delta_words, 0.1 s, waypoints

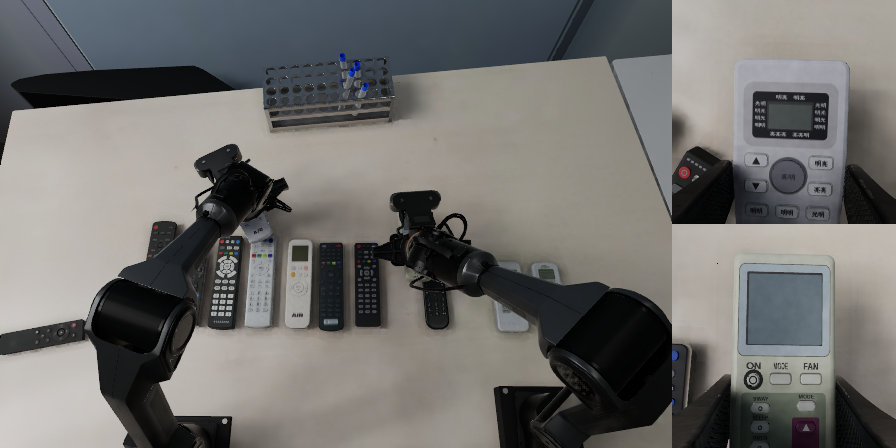R 114 824 311, -1 91 40, 100 -1 5, 49. L -197 821 385, -12 96 24, 88 0 48, 53. Camera 886, -3 92 40, 100 4 0

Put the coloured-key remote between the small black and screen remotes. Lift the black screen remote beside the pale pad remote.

R right 39 up 3 near 29 tipaway 1 cw 4 tipleft 1 close 15 L right 94 up 3 away 8 tipnear 1 cw 13 close 15
